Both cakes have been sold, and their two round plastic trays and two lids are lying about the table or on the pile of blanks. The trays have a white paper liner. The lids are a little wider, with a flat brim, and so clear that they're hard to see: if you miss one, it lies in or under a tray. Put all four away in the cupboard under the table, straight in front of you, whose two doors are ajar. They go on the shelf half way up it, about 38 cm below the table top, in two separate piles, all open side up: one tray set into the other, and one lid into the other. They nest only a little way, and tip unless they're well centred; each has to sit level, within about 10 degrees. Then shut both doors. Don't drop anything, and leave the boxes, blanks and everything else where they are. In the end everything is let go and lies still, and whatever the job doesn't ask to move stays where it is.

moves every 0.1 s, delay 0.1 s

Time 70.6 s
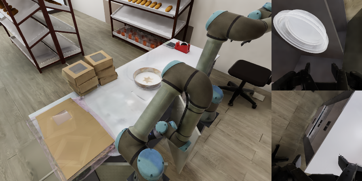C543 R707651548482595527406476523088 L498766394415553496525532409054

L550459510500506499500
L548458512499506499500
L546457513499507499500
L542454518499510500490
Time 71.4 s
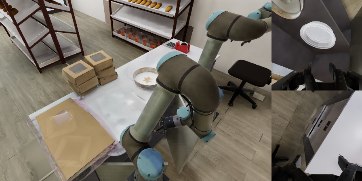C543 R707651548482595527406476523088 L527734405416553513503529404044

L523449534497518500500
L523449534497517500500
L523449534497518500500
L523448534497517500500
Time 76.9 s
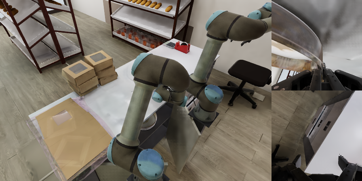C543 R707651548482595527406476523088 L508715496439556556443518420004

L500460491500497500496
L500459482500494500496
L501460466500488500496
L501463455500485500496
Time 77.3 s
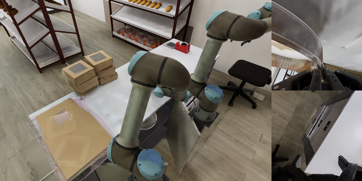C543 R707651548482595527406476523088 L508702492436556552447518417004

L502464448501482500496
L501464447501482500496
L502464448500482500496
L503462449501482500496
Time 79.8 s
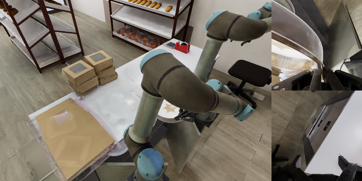C543 R707651548482595527406476523088 L563697385424565491523514404004

L522517396500490507496
L511512413501491508497
L504507433501493507497
L499504459501496505497
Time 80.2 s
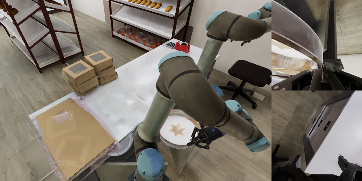C543 R707651548482595527406476523088 L572703349421559482533516407004

L498502482501498503497
L498501496
L497501500
L498500500
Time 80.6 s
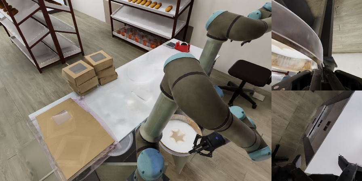C543 R707651548482595527406476523088 L572704342420556480535518408004

L498500500
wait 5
L499504502500501500497
L498514506500503499497
L495529513500506498497
L491544519500509498497
L485555525500511498497
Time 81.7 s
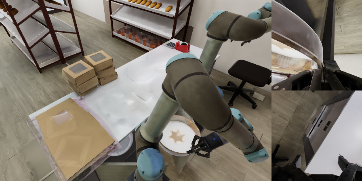C543 R707651548482595527406476523088 L570710345420557484531518407004

L480563530500513499497
L474567533500515499497
L468569536500517499497
L462566537500518499497
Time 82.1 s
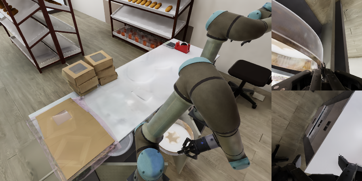C543 R707651548482595527406476523088 L561736357419559500513517402004

L457561537500518500497
L454553536500518500497
L452545535500517501497
L453535533500517501497
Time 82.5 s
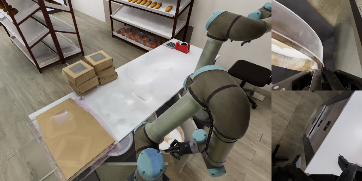C543 R707651548482595527406476523088 L547755369421560516493517402004

L455527530501516502497
L459518526501514502497
L464512522501512502497
L471506518501510502497
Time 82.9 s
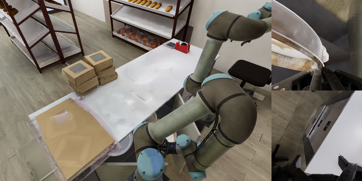C543 R707651548482595527406476523088 L530764381425558533472518406004

L478503513501508502497
L487501508500505501497
L494500504
L498500501
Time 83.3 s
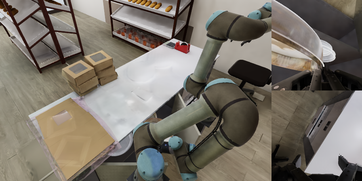C543 R707651548482595527406476523088 L524765384427556538465518408004

hold
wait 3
L503504504
L512515516500500498497
L523530535499500494497
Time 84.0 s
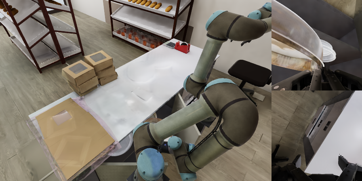C543 R707651548482595527406476523088 L524766385427556539465518408004

L530543557500500491497
L525548578502500491497
L512548595505500493497
L492542605508499496497
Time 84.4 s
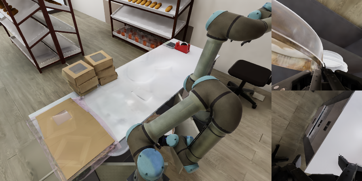C543 R707651548482595527406476523088 L532780406433563539467522408004

L470534605510497499497
L452526596510495502497
L443518580509495504497
L446511559508495504497
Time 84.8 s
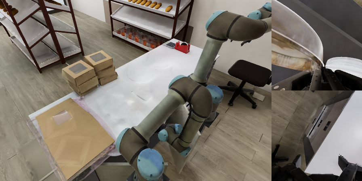C543 R707651548482595527406476523088 L520792442431558543470532410004

L463505536506497503497
L484502516503498501497
L497501506
L501500503
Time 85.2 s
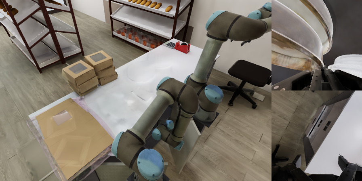C543 R707651548482595527406476523088 L508794454428553544472536411004

L502500504
L502500503
L502500503
L501500502
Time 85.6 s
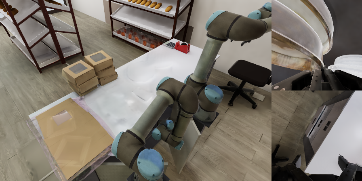C543 R707651548482595527406476523088 L508794454428553544472536411004

hold
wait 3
L500505499
L500510499
L499513498
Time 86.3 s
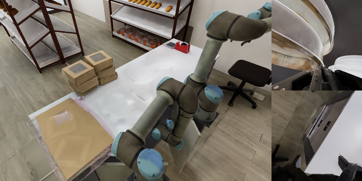C543 R707651548482595527406476523088 L508795454428553544473536411004

L499513498
L499512496
L499510495
L498506492499500500497
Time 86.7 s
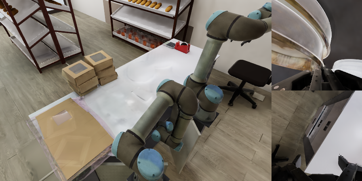C543 R707651548482595527406476523088 L508800453428553544473536411004

L497503490
L497500490496500501497
L497499490494500502497
L498498494491500503497
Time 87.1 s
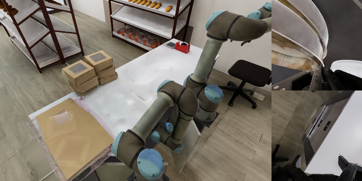C543 R707651548482595527406476523088 L507801451428554543473534410004

L498497497491500504497
L498496499490500504497
L501496501490500503497
L501496501493500501497
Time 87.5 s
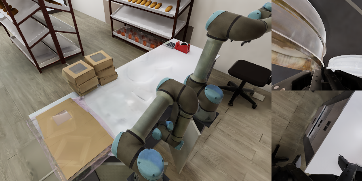C543 R707651548482595527406476523088 L506800449425555536471522407004

L501498501
L500499501500500500540
L500500501500500500540
L500500500500500500540
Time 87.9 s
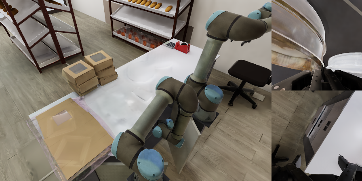C543 R707651548482595527406476523088 L507800450425556534471518406010

L500500500500500500529
L500500500500500500516
hold
L502478497
